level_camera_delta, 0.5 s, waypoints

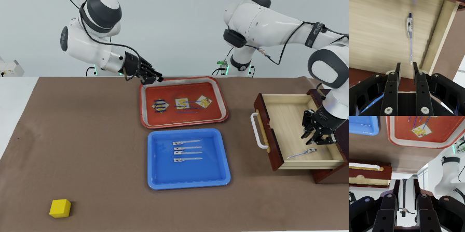R -47 588 612, 77 61 19, -25 2 97, 20. L 477 651 381, -2 100 -4, 25 -3 -97, 24. Camera 875, 2 81 59, 100 -2 0

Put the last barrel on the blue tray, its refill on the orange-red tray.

R506493494502497501499 L513547496495497495501
